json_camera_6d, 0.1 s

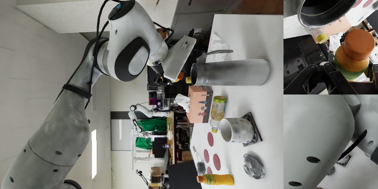R 131 -71 572, 52 33 79, -49 87 -4, 47. Camera 386, -100 2 7
{"arm": {"position": [0.131, -0.071, 0.572], "rotation": [0.700, 0.362, -0.616, -0.488, 0.872, -0.042], "gripper": 0.047}}

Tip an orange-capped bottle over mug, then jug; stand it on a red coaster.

{"arm": {"position": [0.141, -0.051, 0.592], "rotation": [0.543, 0.407, -0.735, -0.539, 0.839, 0.067], "gripper": 0.007}}
